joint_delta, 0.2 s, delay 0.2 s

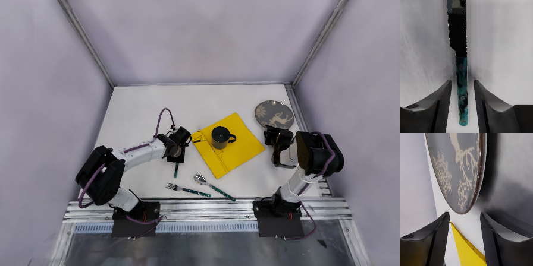R joints -9 104 20 58 3 85, 393 -338 28, 88 -19 -42, -44 -2 -90, 38. L joints -40 90 50 -34 -11 -32, 230 136 21, 33 -3 -94, -11 -99 -1, 28. Camera -110 14 855, 51 1 -86, -1 -100 -2

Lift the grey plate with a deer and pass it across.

R439455440517528511499 L499466572395502501500
